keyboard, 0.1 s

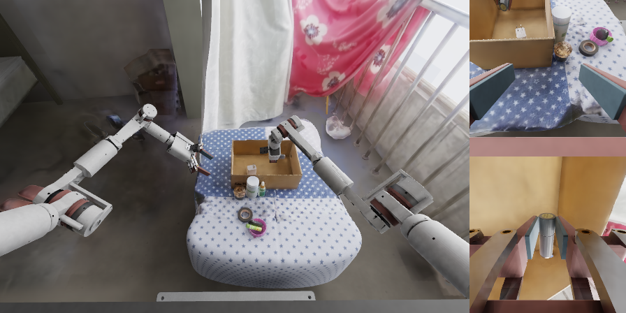R 167 767 681, 11 86 49, -2 -49 87, 21. L -102 713 576, 71 70 -7, -8 -1 -100, 78. Base. Camera 848, 0 75 66, 100 0 0

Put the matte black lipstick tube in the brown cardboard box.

R> d2 f7 w5 l1 x4
